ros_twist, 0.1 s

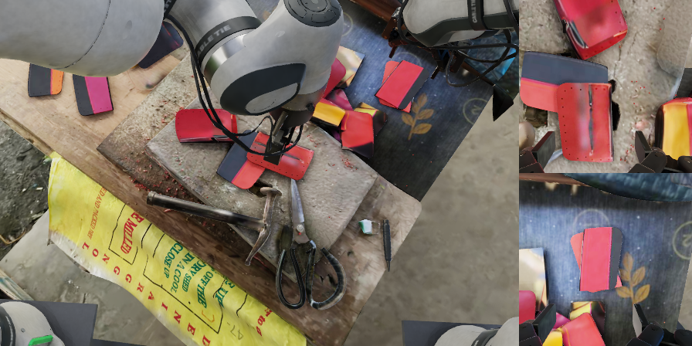R 533 -292 124, -1 -1 -100, -49 -87 2, 83. L 378 -54 93, -1 2 -100, 94 -34 -1, 87. Camera -1 1 876, 37 -2 -93, 5 -100 4

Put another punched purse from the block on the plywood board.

right_twist: {linear: {x: 0.000, y: 0.000, z: 0.000}, angular: {x: 0.00, y: 0.00, z: 0.00}}
right_gripper: {position: 0.084}
left_twist: {linear: {x: -0.022, y: 0.011, z: -0.060}, angular: {x: 0.02, y: 0.00, z: 0.03}}
left_gripper: {position: 0.087}
